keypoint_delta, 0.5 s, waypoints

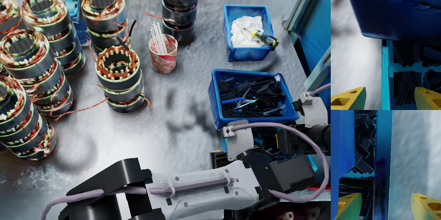R 314 642 292, -18 90 40, 98 13 14, 49. L 153 638 254, -5 71 70, 99 -7 14, 48. Camera 715, 0 86 50, 100 0 0

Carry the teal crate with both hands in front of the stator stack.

R500500500540506506459495494 L500501500458503494541497505
